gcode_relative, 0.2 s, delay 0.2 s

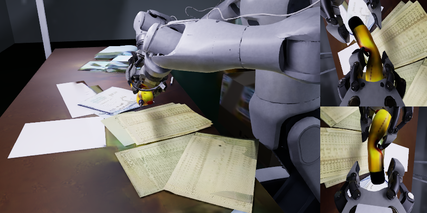R 471 -43 143, 22 70 -68, 90 13 42, 83. L 466 20 133, 12 -69 -72, -87 27 -40, 45. Camera 585 811 433, -19 -90 -40, -98 20 0

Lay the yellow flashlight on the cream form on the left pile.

T1 G91 G1 X-1.0 Y-34.3 Z15.6 A-0.7 B4.4 C-7.5 S76.6
T2 G91 G1 X-0.7 Y25.8 Z0.1 A-0.5 B0.3 C0.8 S0.0
